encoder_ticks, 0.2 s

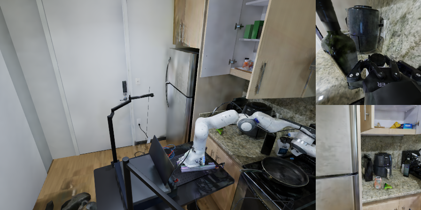R joints -38 56 -11 -59 74 82 56, 683 -300 165, 45 83 -32, 88 -47 2, 55. Camera -820 -911 1013, 38 83 -41, 91 -41 0
1619,2690,1926,1374,2892,2980,2684,55

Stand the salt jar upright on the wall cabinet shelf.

1595,2788,1931,1553,2862,2898,2743,15
